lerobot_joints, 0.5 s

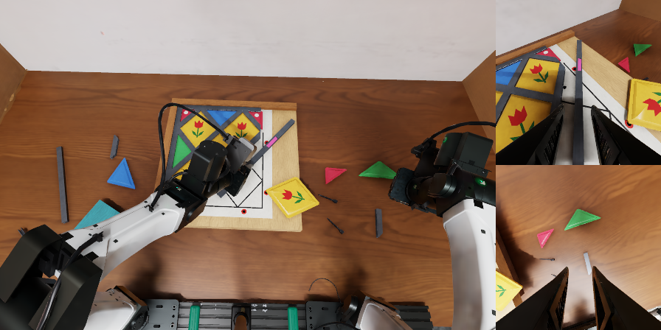R joints -21 72 60 -54 0 1, 270 -361 172, 38 -15 -91, -39 -92 0, 32. L joints -33 91 44 10 7 5, 354 2 120, 62 -52 -59, -65 -76 -1, 36. Camera 48 -1 751, 43 -1 -90, 1 -100 2
{"right_j1.pos": -20.6, "right_j2.pos": 72.1, "right_j3.pos": 60.3, "right_j4.pos": -54.2, "right_j5.pos": -0.1, "right_j6.pos": 0.5, "right_grip.pos": 35, "left_j1.pos": -33.1, "left_j2.pos": 90.8, "left_j3.pos": 43.7, "left_j4.pos": 10.5, "left_j5.pos": 7.0, "left_j6.pos": 5.1, "left_grip.pos": 39}

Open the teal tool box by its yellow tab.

{"right_j1.pos": -20.6, "right_j2.pos": 72.1, "right_j3.pos": 60.3, "right_j4.pos": -54.2, "right_j5.pos": -0.1, "right_j6.pos": 0.5, "right_grip.pos": 36, "left_j1.pos": -33.1, "left_j2.pos": 89.4, "left_j3.pos": 43.9, "left_j4.pos": 9.7, "left_j5.pos": 7.1, "left_j6.pos": 5.1, "left_grip.pos": 39}
